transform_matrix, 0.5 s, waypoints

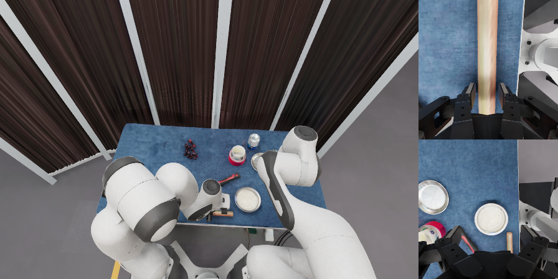R 326 -251 302, 0 0 -100, -100 2 0, 85. L 238 16 26, 0 0 -100, -100 -5 0, 34. Camera -94 16 1158, 57 3 -82, 9 -100 3
right matrix: -0.023 -1.000 0.003 0.326 -1.000 0.023 0.000 -0.251 0.000 -0.003 -1.000 0.302; gripper: 0.085
left matrix: 0.052 -0.999 0.001 0.238 -0.999 -0.052 0.002 0.016 -0.002 -0.001 -1.000 0.026; gripper: 0.034

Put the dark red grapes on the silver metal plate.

right matrix: 0.060 -0.998 0.003 0.340 -0.998 -0.060 0.000 -0.229 0.000 -0.003 -1.000 0.292
left matrix: 0.047 -0.999 -0.001 0.238 -0.999 -0.047 0.003 0.016 -0.003 0.001 -1.000 0.061
